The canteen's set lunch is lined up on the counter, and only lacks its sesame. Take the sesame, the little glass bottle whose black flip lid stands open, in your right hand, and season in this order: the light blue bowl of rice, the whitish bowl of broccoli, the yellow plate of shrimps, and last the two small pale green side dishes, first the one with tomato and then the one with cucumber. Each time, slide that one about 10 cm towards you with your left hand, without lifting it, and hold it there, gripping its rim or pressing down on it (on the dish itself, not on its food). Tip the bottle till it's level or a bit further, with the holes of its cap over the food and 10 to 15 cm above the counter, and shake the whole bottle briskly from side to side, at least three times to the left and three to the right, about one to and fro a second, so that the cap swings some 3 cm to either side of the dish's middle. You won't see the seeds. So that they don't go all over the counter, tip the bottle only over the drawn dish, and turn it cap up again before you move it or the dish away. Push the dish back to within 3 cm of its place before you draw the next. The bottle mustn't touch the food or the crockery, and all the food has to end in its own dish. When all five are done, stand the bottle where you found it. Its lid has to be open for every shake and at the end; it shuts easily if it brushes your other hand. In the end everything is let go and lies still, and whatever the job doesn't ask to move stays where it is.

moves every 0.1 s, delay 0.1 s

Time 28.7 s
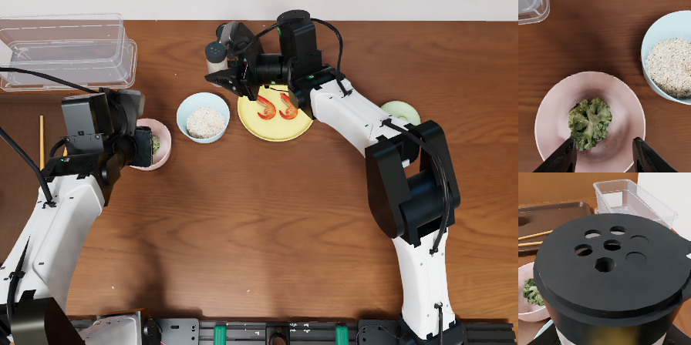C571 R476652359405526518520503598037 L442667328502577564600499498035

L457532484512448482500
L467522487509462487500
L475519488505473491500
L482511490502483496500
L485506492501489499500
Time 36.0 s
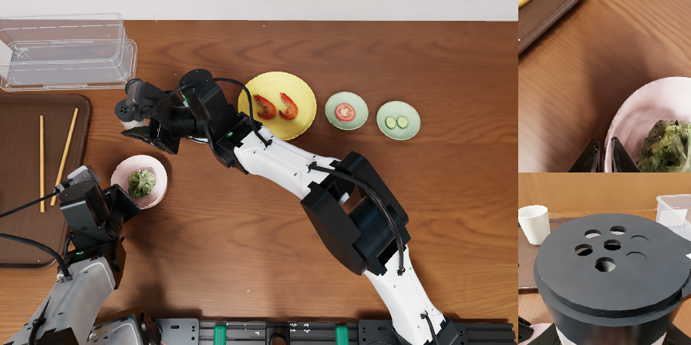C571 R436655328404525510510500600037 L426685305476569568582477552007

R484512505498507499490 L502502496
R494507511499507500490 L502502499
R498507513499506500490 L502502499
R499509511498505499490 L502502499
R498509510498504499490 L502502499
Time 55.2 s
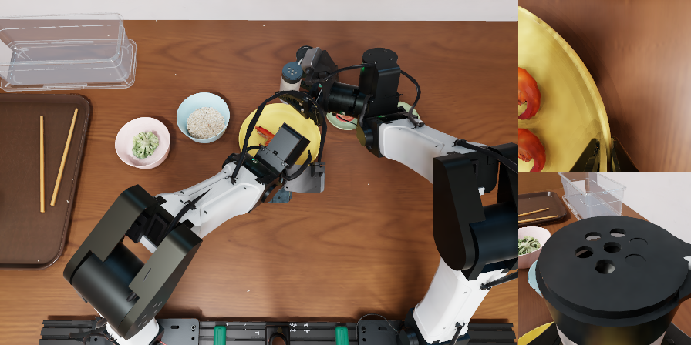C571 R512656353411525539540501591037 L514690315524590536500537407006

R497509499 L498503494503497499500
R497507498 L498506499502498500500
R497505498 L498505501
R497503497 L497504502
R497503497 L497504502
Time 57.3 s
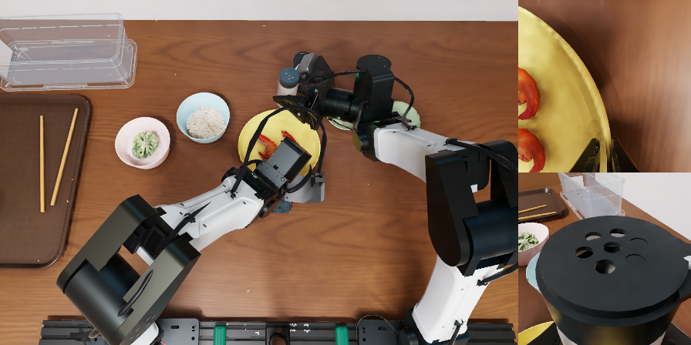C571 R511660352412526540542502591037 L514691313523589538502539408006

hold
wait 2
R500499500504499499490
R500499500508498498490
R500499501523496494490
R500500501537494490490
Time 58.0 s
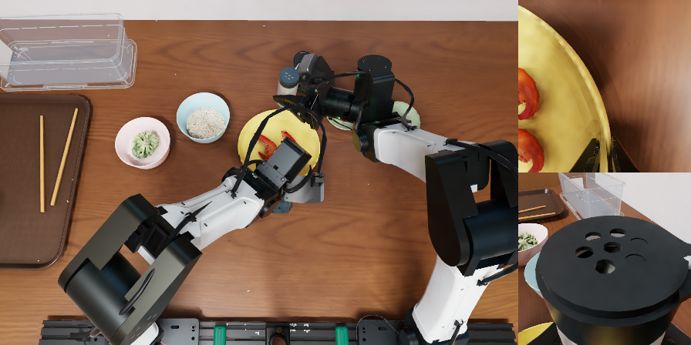C571 R511658352412523541541497591037 L514691313523590538502539408006

R500505500548492486490
R500511499553492483490
R500513498556491481490
R500512498559491480490
R500510498561490480490
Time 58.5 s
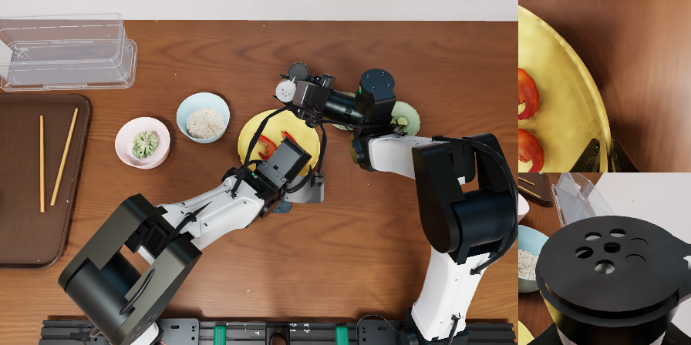C571 R510656353410508543528434570037 L514691313523590538502539408006

R501511498561490480490
R502510498557491482490
R502506500555492484490
R492499504542494488490
R482495506530497491490
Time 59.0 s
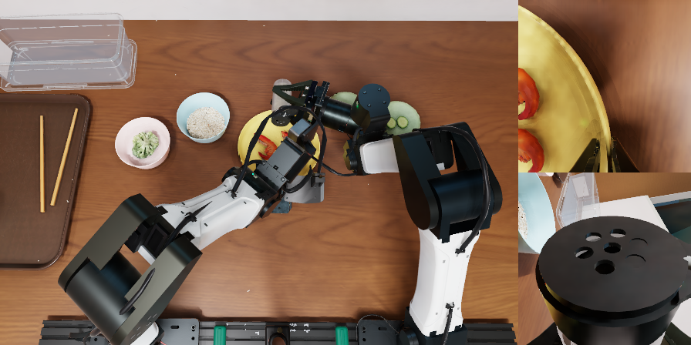C571 R508660350406499533505401510037 L514691313523590538502539408006

R503489507519499495490
R525487506511499497490
R540491506506500499490
R549493507504501499490
R521498503
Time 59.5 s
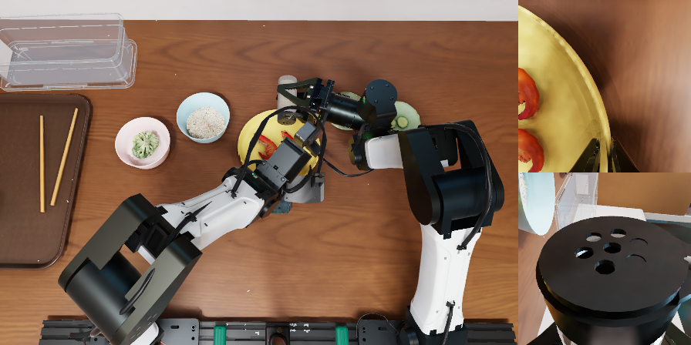C571 R513659352405498531499400491037 L514691313523590538502539408006

R490503498
R460501497
R443501498
R459497504
R483492512502504500490
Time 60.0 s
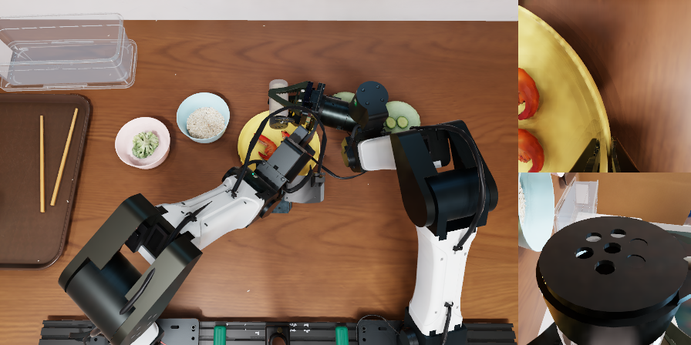C571 R504660348404498526499400490037 L514691313523590538502539408006

R524490517502506500490
R551488517502506501490
R561490514502504501490
R556494507
R518498500
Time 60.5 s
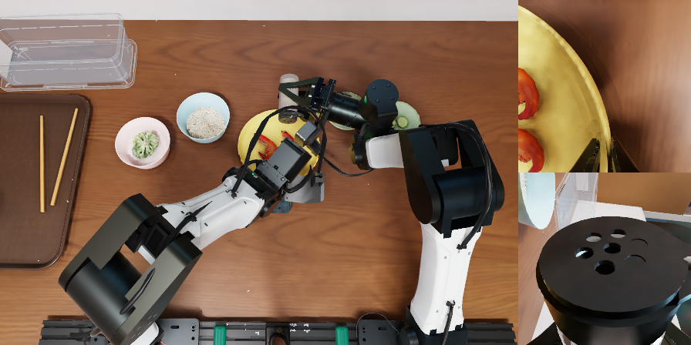C571 R514659352405497532499401489037 L514691313523590538502539408006

R487503496
R459504497
R443503498
R459499504
R484492512501505500490
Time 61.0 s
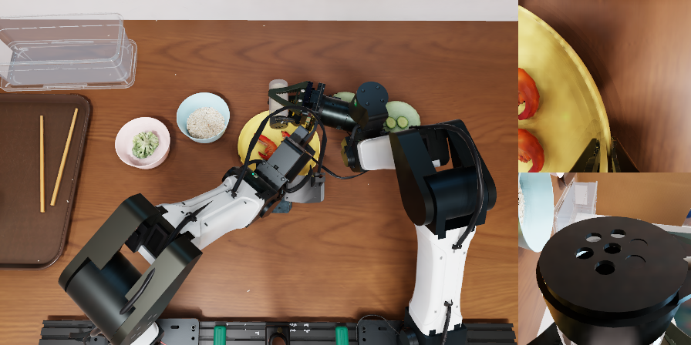C571 R504660348403497526500401490037 L514691313523590538502539408006

R524489517502506500490
R551486517503506500490
R560488515503505500490
R556490507503502500490
R518492500503499500490
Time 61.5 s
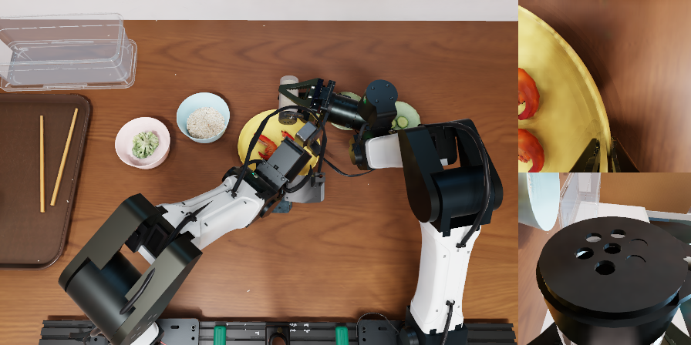C571 R514661352405498532499400491037 L514691313523590538502539408006

R487496496502498500490
R460496497
R443496498
R459492504
R483487511502504501490
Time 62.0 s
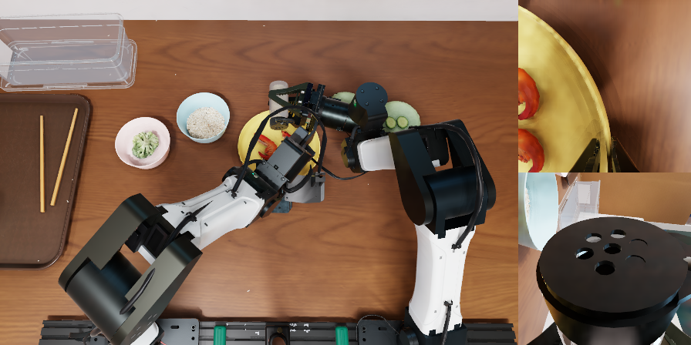C571 R504661348404498526499400490037 L514691313523590538502539408006

R521487516502505501490
R546485517502505501490
R552489515502504501490
R547493508502502500490
R526495500
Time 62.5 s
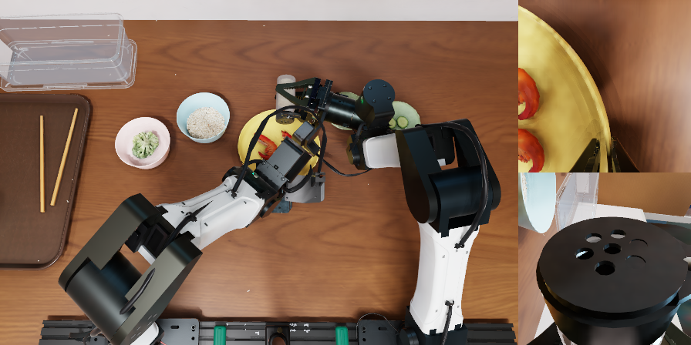C571 R512660352405498532499401489037 L514691313523590538502539408006

R512494497
R506492499
R506492501
R506491502
R506491502
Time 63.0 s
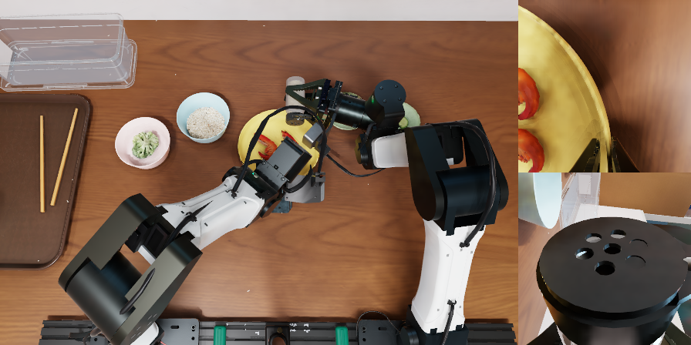C571 R515661351404498530499401490037 L514691313523590538502539408006

R506491502
R505492502
R503493501
R501496500
hold
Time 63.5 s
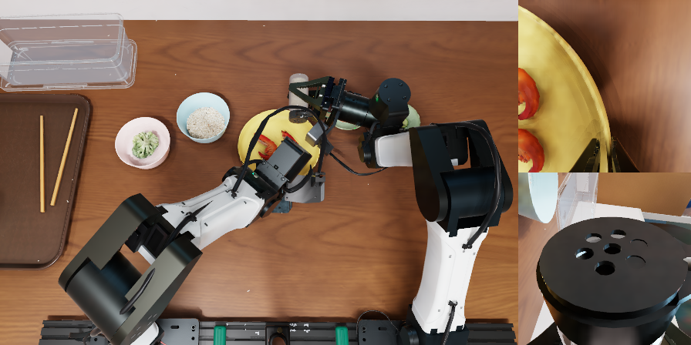C571 R516659352405497530499401488037 L514691313523590538502539408006

hold
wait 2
R499495500496501501490
R497489499492501502490
R493478499478504506490
R489471500465506510490
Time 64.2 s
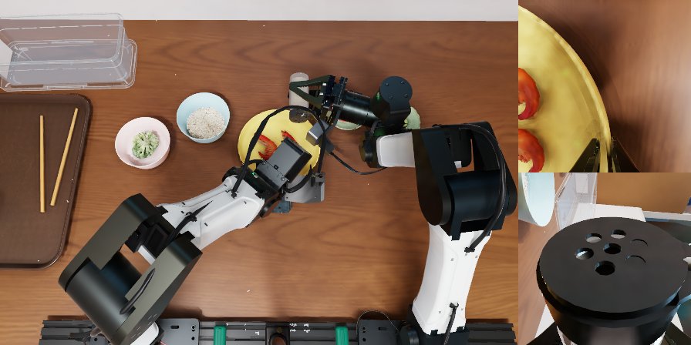C571 R517657351405499531500400495037 L514691313523590538502539408006

R486472503453509513490
R482477504446510516490
R482488504442511517490
R484496505439512517490
R488499506439512517490
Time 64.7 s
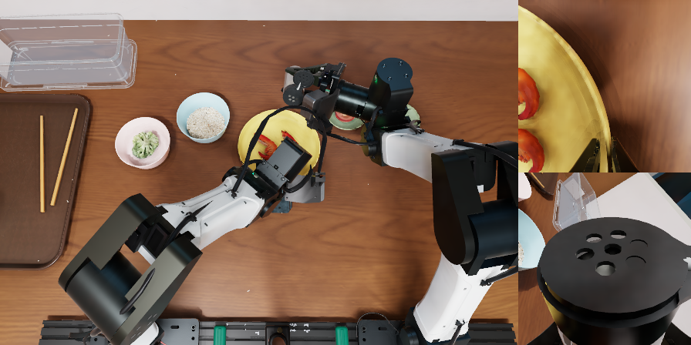C571 R513649351408508539516419556037 L514691313523590538502539408006

R490495508440512518490
R492491509446512517490
R492489507450511516490
R498488504465508512490
R503487502478506509490
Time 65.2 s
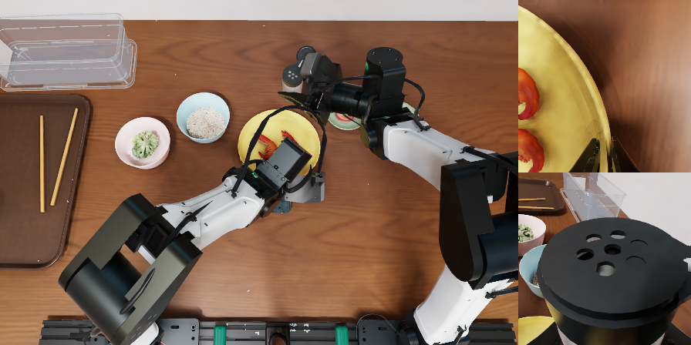C571 R513653351412526540538487591037 L514691313523590538502539408006

R528481501490507506490 L499500506
R551476500497509504490 L498499512
R577475498500512502490 L499500525
R585478493500511501490 L497503537
R582482490501509500490 L496506545
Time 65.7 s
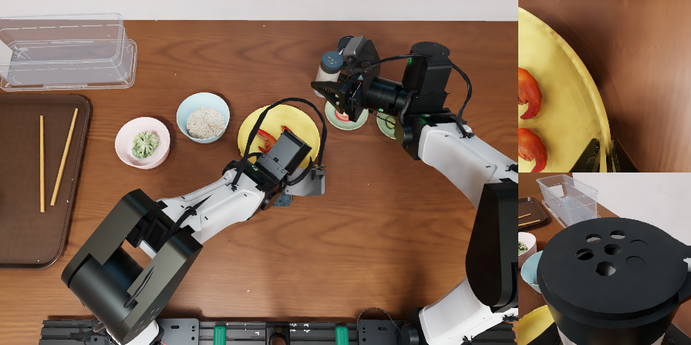C571 R533646352418527551554504584037 L514690318523589539503540408006

R577482490503507500490 L495507545
R559485491505504499490 L497507541498503500500
R544487493505501499490 L498506536498503499500
R521489495506498499490 L500506524498503499500
R507488499507496499490 L500506515498503499500
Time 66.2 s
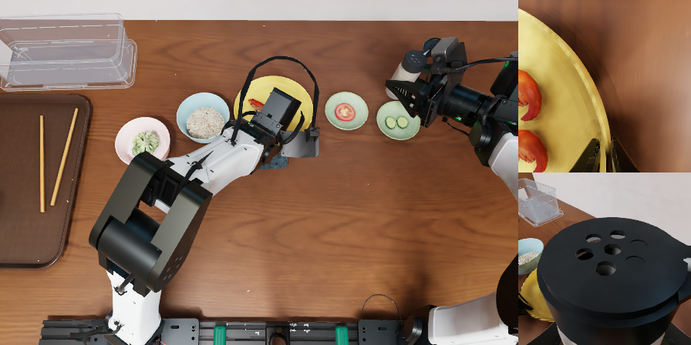C571 R564642349428528563567508574037 L512690337522589540504540409006

R499488501507495499490 L501505506498503500500
R497489502506495499490 L501505502498503500500
R498490503505496498490 L501504501498502499522
R498490503505497498490 L500504502498502499522
R499490504506497498490 L500494501498501499522
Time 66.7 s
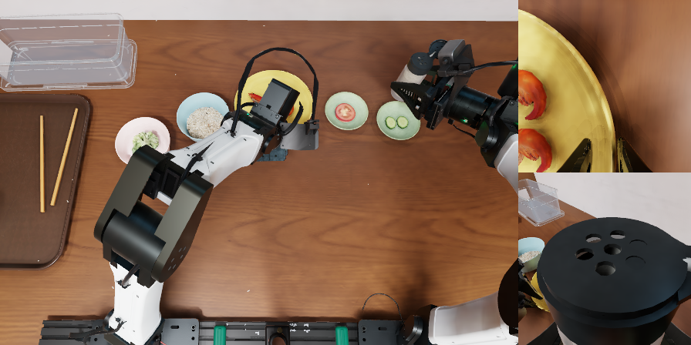C571 R565641348427527562566507575037 L512690340523589540503541409021

R499491503505497499490 L499487499497501500511
R499494503503498499490 L500475496498501499506
R499498502 L502463496
L508460495503501496500
R500504500 L516459497505501494500
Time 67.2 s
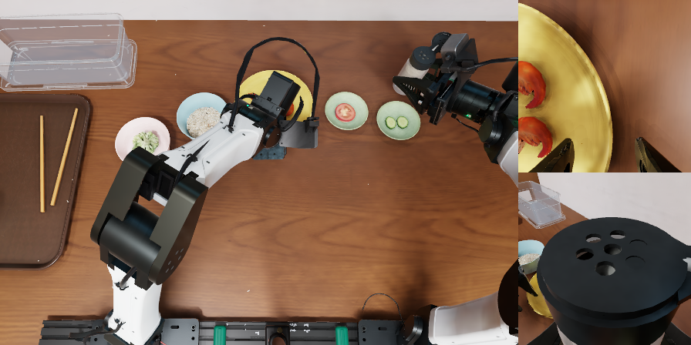C571 R565638349426525562564501577037 L511685338520591536502536407038

R500504500 L537474500508500489500
R500504500 L559489500510499484500
R500504500 L579504501511498479500
R500503500 L582523498507497478500
R500503500 L568540496501497482500
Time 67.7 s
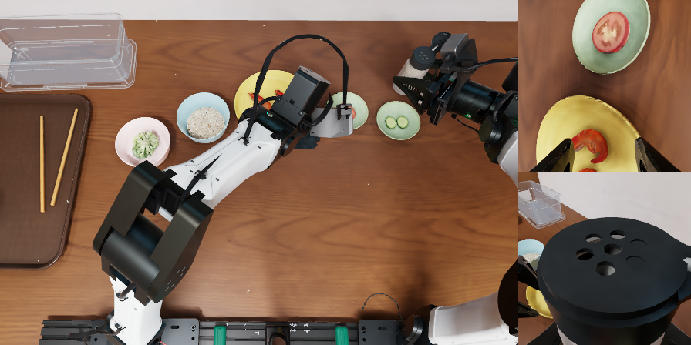C571 R565638349426525562564501577037 L533673344540574554511555417038

R500503500 L556541496498497485500
R500503501 L537526498498497489500
R500503501 L525512500499497492500
R500503501 L513506499498497496500
R500502501 L507506499498498498500
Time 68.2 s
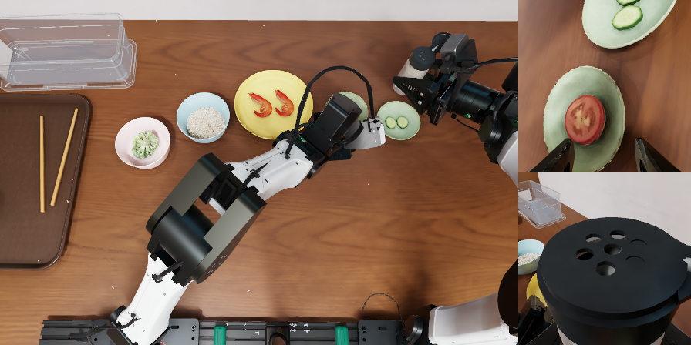C571 R565638349426525562564502577037 L552682344552564556521554419038

L505508497
L504511496
L504510496
L504511496
L503509496
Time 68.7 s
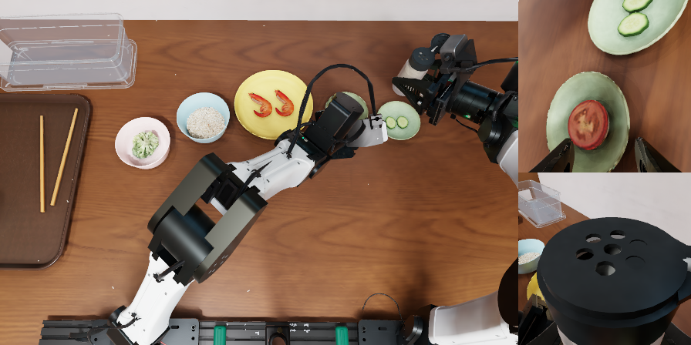C571 R565638349426526562564502577037 L552682344552564557523554419038

L502505498
hold
hold
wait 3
L504503503
L509506506
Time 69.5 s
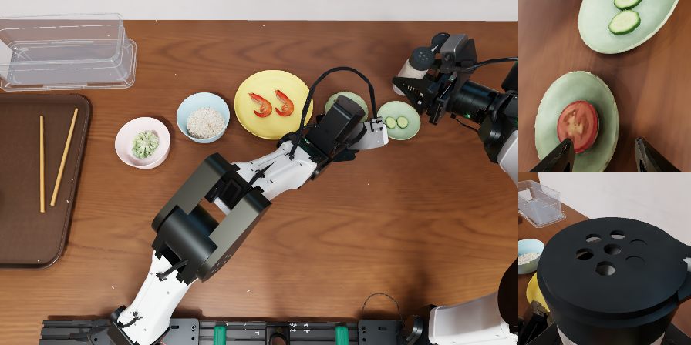C571 R565638349426526562564502577037 L553684343552565556523553418038

L511510507
L510513507
L506512505
L503511504
L501507503
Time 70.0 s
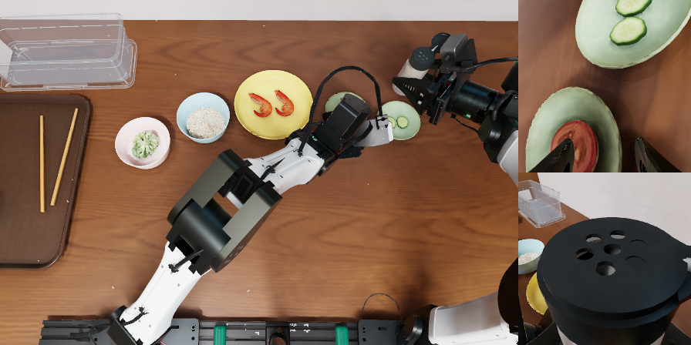C571 R565638349426526562564502577037 L557688347552564556523553418038

L499506503
L499503501
L498502501
L498501501
L498501501
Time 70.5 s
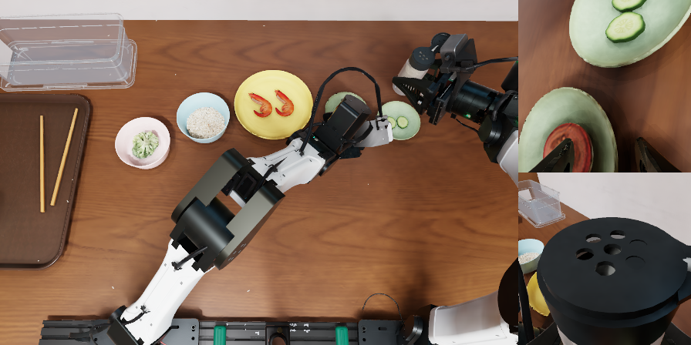C571 R565638349426526562564502576037 L558690347552565556523553418038

L498501501
L498501501
L498501501
L498501501
L498501501
L498501501
L498501501
hold
L500502498500500500495
L501504495500500500495
L500504495500500500495
L499506495499500501495
L498508494499500501495
L498508494499500501495
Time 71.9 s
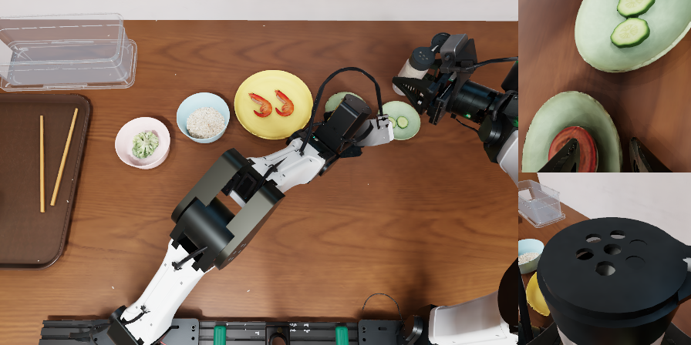C571 R565638349426526562564502576037 L558689348553563557524554419030

L498508494499500501495
L497509493498500502495
L499506494498500501495
L500503496499500501495
L501502496499501501495
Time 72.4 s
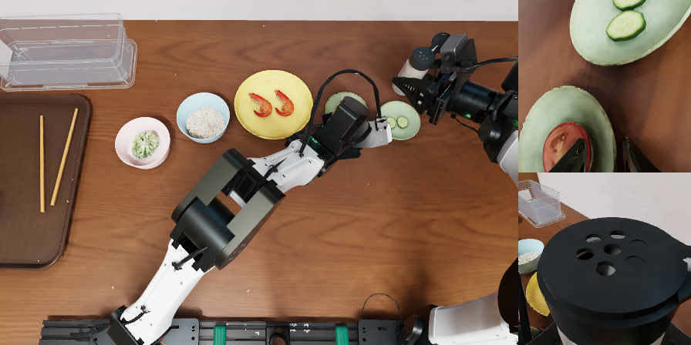C571 R565638349426526562564502576037 L558690347552564557524553419021

L501502497499501500495
L500501498500500500495
L500500499500500500495
L500499500500500500495
L501498501500500500495
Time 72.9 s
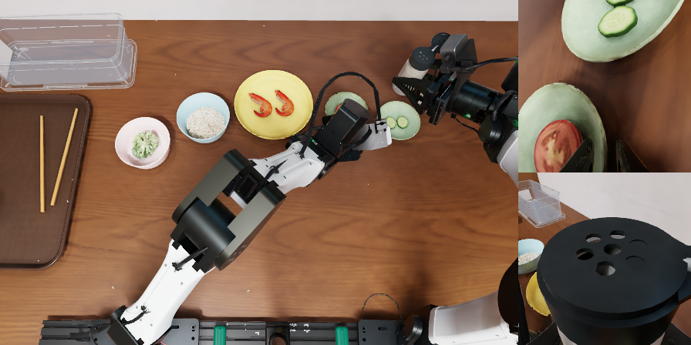C571 R565638349426526562564502576037 L557691346551565556523553418013

L501498501500500500495
L501498500500500499495
L501498500500501499495
L501499500500501500495
L501499500500501500495
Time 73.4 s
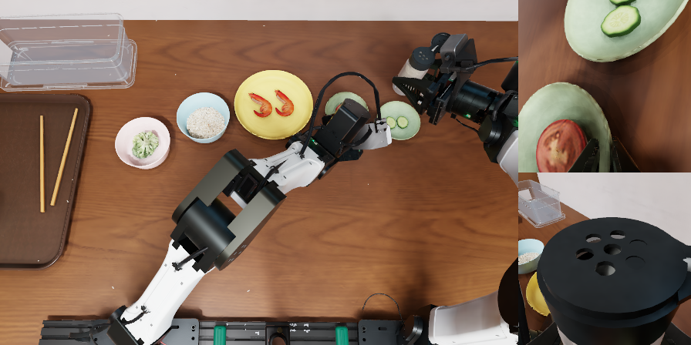C571 R565638349426526562564502576037 L557691346551564557523553419007

L501494496500501500508
L501489492
R500501499 L501488479
L501487468
R499511493500497501490 L502487458
R499521487500494500490 L502488456
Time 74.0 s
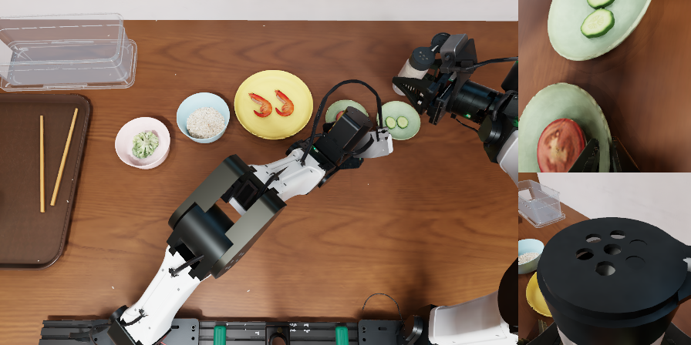C571 R565638349426526562564502576037 L557691339551566555521553418007

R498539477500490501490 L500488459
R498554467499487501490 L499489462501497498500
R496555465499486501490 L498490473501497498500
R495546467503486501490 L498491482501497498500
R495527476506489500490 L497496492502497498500
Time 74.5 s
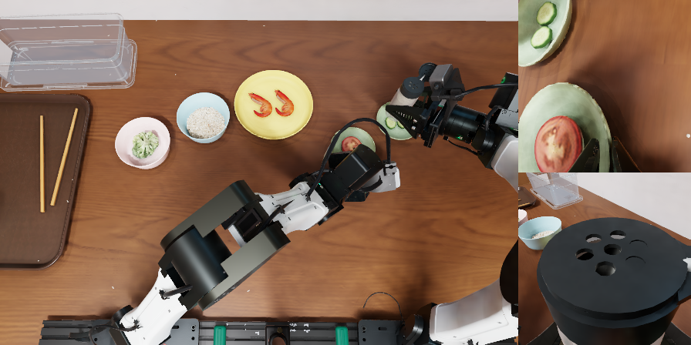C571 R565654342420528552556507582037 L559691323552566554520553417007

R496517481506492501490 L497500497502497498500
R497508486505494501490 L497500499
R497506488503496502490 L497500499
R498505490502497503490 L497500499
R498504491501498503490 L497500499
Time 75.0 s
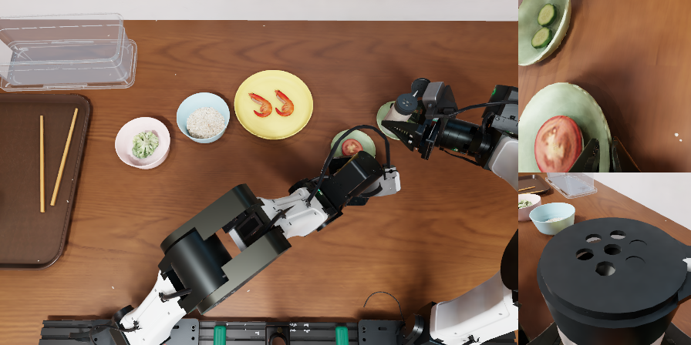C571 R564658338417528548550501587037 L559691322552564556522554418007

R498505491500498503490 L497500499
R498505491499499503490 L497500499
R499504493499499503490 L497500499
R499502495 L497500499
R500500498 L498500499
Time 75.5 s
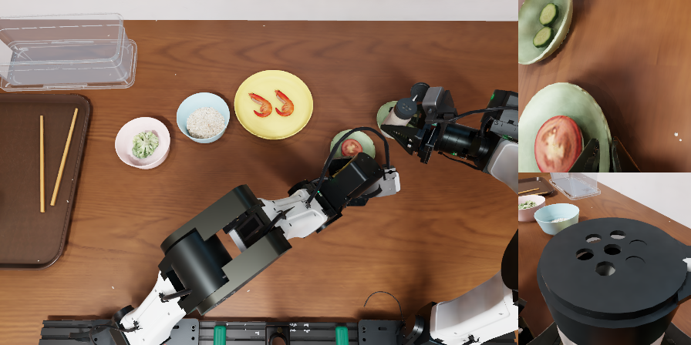C571 R564659336416526547549502587037 L558691322552564557523554419007

hold
hold
hold
hold
R500502500500500496490
R500502500499499492490
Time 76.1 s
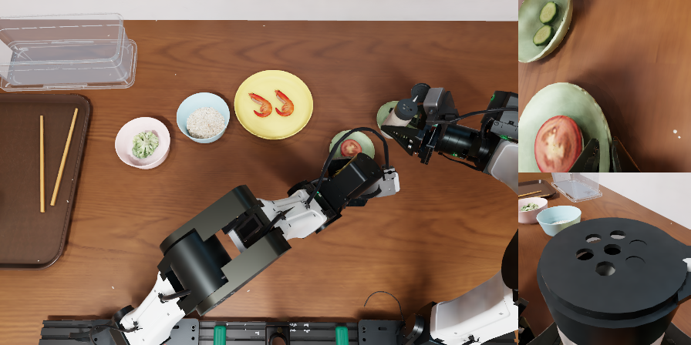C571 R563659336415525546549503587037 L558691321551564557523554419007

R502503501499497475490
R505500507503493458490
R509499513509488442490
R510499513511485433490
R514499510509485429490
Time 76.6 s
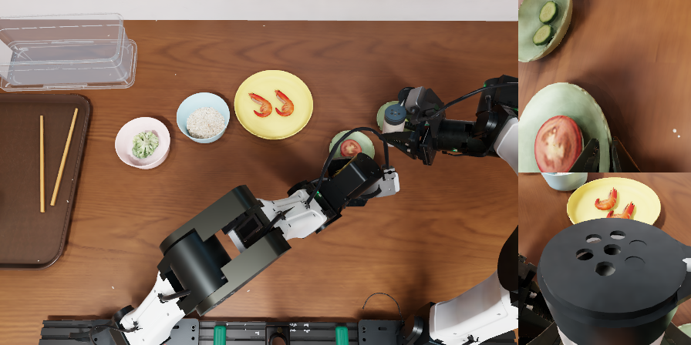C571 R563664333425557535542499591037 L558691321551564557523554419007

R519497509506487427490
R524496509504489427490
R528493509504490427490
R531489510505492431490
R532487510505493435490
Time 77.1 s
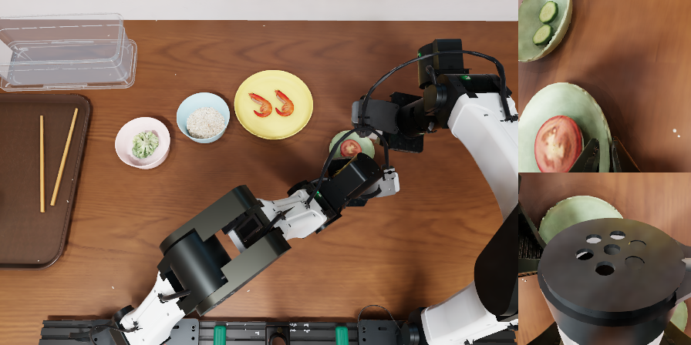C571 R563668332484596524506477597037 L558691321551564557523554419007

R517484510504497450490
R502482509504499463490
R517472512506501476490
R539465513508503485490
R553472511508503490490
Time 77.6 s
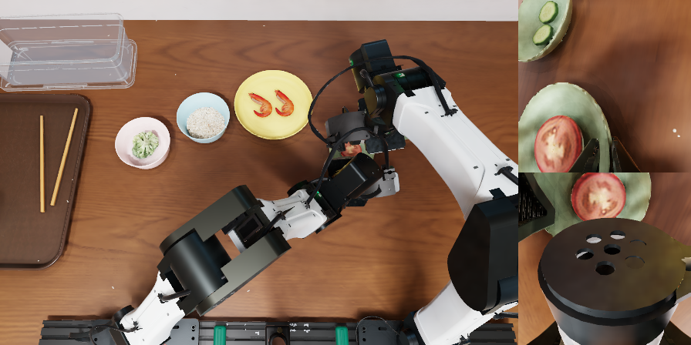C571 R564668332526594523486480597037 L558691321551564557523554419007

R556478509507502491490
R522486505506499492490
R491493501504498493490
R463493500504498494490
R447491502505500494490
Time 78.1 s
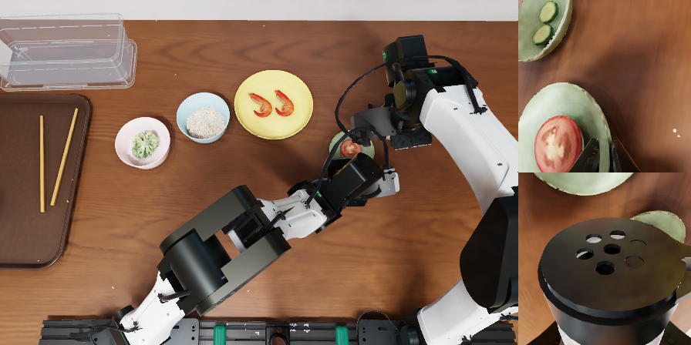C571 R574667334530592524487479597037 L558691321551564557523554419007

R463485502505502495490
R485477507506505495490
R524471510507505495490
R548471512508504495490
R559479509506503494490
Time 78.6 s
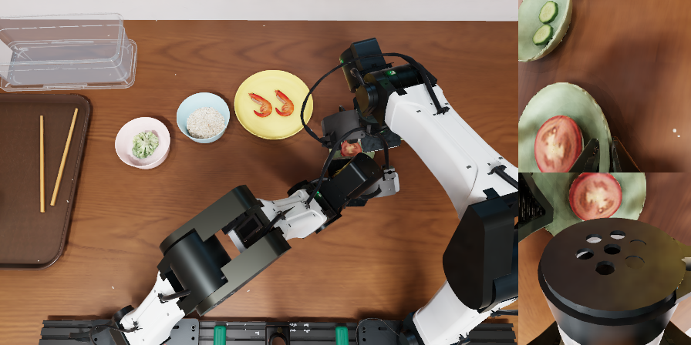C571 R564667333530593523486480597037 L558691321551564557523554419007

R554483505506500495490
R517491501504498495490
R487497499503497495490
R459494501504498496490
R443493501505499496490
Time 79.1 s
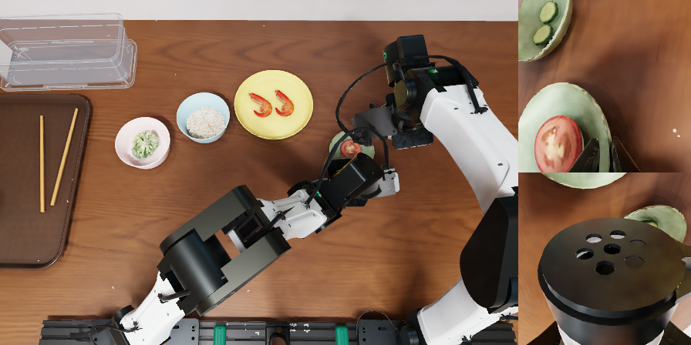C571 R575667334531592524487479597037 L558691321551564557523554419007

R461486502505502496490
R484477507506505496490
R523471511507506495490
R549472512508504495490
R559480509506503495490
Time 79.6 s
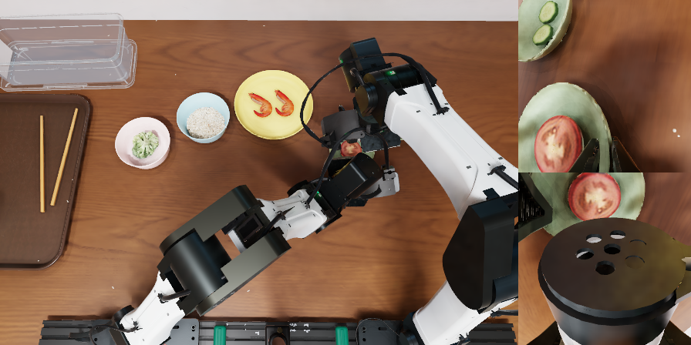C571 R564666333530593524486480597037 L558691321551564557523554419007

R555484505506500495490
R517491501504497495490
R487497499503497495490
R459494500504498496490
R443492502504499496490
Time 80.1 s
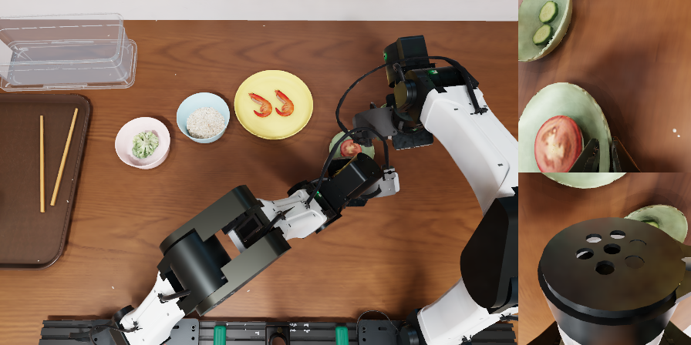C571 R575667334531592524487479597037 L558691321551564557523554419007

R461485502504502496490
R484477507506504496490
R520471510508505495490
R543471512508504495490
R552479509507503495490
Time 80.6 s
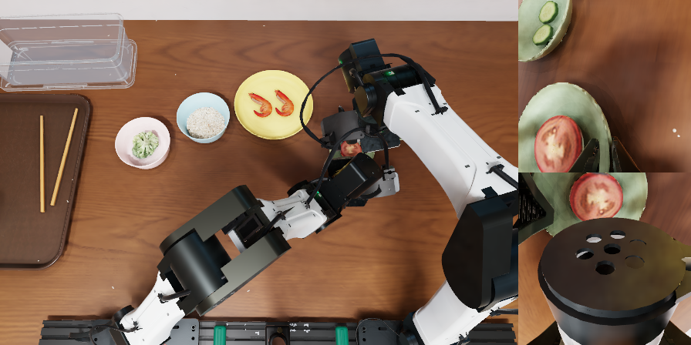C571 R563667332530593523485481597037 L558691321551564557523554419007

R547486506507501495490
R526488501505498495490
R512488500503498495490
R505484502504498496490
R504482503505499496490
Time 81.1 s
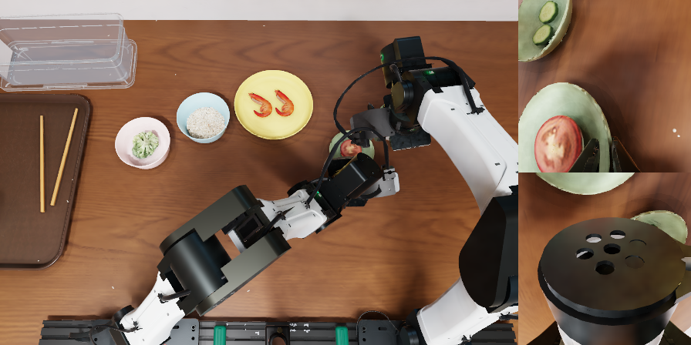C571 R576668334531592523488479597037 L558691321551564557523554419007

R504482503505500496490
R504482503505500496490
R505484503505500496490
R504487502504500497490
R503492502502500497490
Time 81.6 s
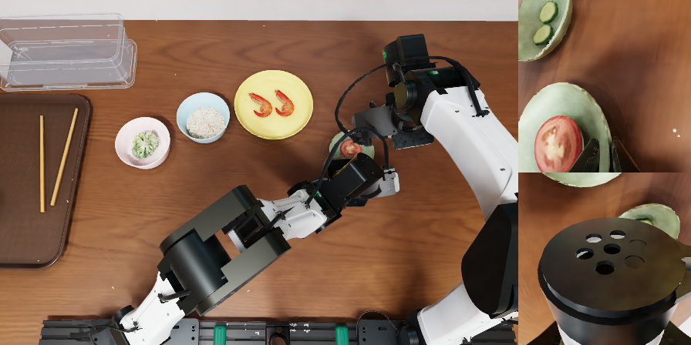C571 R577665334532591526486477596037 L558691321551564557523554419007

R501497501
hold
hold
hold
hold
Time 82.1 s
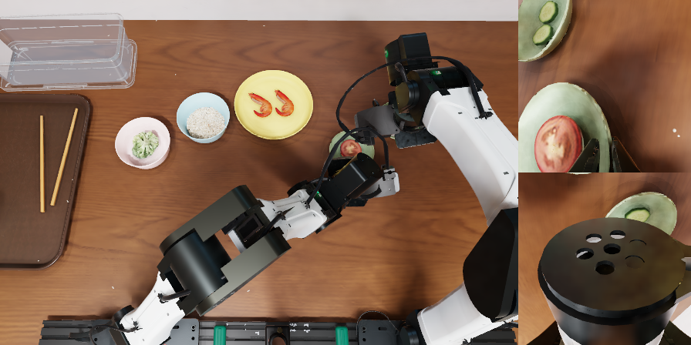C571 R578663334535590527486476596037 L558691321551564557523554419007

R502496501501502505490
R505491501502504509490
R499487500503507525490
R494482500504509540490
R481484500506510554490
R469488501506510563490
R458494499506508569490
